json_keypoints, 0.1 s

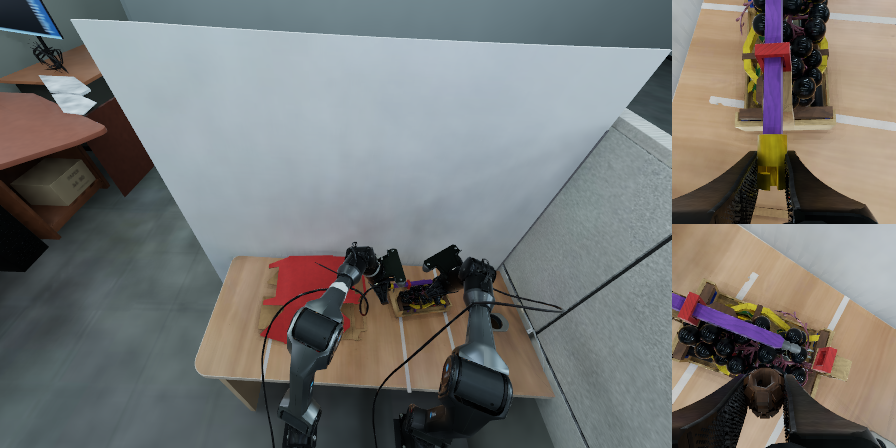R 355 -226 192, 41 6 -91, 51 -84 18, 24. L 363 -71 141, 16 -46 -88, -98 -20 -8, 19. Camera -120 79 924, 69 3 -72, 8 -100 3
{"right": {"points": [305.0, -233.7, 300.9, 343.4, -207.9, 188.1, 365.8, -244.9, 195.8]}, "left": {"points": [343.5, -16.2, 246.5, 344.0, -74.8, 140.0, 381.7, -67.0, 142.9]}}

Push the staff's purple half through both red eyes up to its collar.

{"right": {"points": [305.0, -233.7, 300.9, 349.5, -218.1, 190.1, 359.7, -234.9, 193.7]}, "left": {"points": [345.5, -26.6, 245.9, 355.1, -84.4, 140.7, 374.7, -80.4, 142.2]}}
